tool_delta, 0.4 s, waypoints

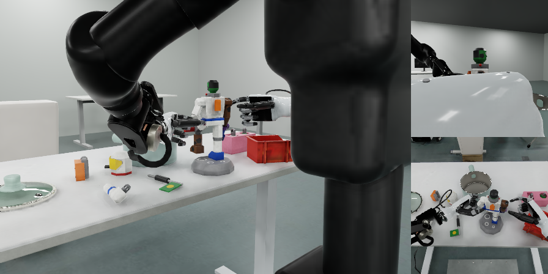R 81 75 910, -84 -34 -42, -45 0 90, 43, tips -68 128 182, -65 183 195, -65 125 142, -84 131 131, -103 137 119. L -13 112 863, 86 -18 49, -49 0 87, 19, tips 38 115 195, 42 169 209, 45 124 155, 66 127 146, 87 134 139. Camera 254, 0 18 98, 100 0 0

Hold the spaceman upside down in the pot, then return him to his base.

R500500500500500500506t500500500i500499500 L484500503500500500481t500500500i500499500
